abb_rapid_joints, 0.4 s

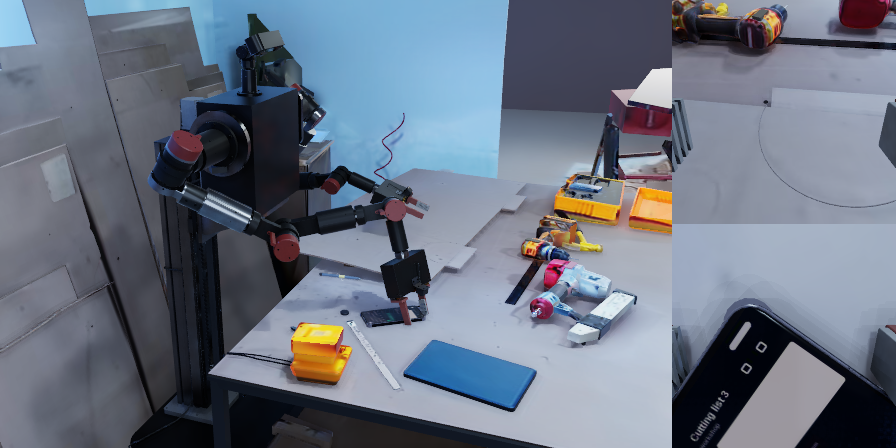R joints 146 -117 -99 -41 -20 88 45, 498 -73 15, 29 -11 -95, -35 -94 0, 70. L joints -50 -89 105 -141 28 33 -18, 394 409 134, 94 1 -34, 1 -100 -2, 70. Camera 862 -1675 862, -32 88 -34, 94 34 0
T_ROB_R: MoveAbsJ [145.5,-116.8,-98.8,-41.0,-20.4,87.6,45.3], vmax, fine, tool0;
T_ROB_R: g_MoveTo 70.0;
T_ROB_L: MoveAbsJ [-49.8,-89.3,105.0,-141.1,27.8,33.3,-18.1], vmax, fine, tool0;
T_ROB_L: g_MoveTo 70.0;

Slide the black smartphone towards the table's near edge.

T_ROB_R: MoveAbsJ [144.9,-118.8,-98.5,-41.3,-22.7,90.3,53.1], vmax, fine, tool0;
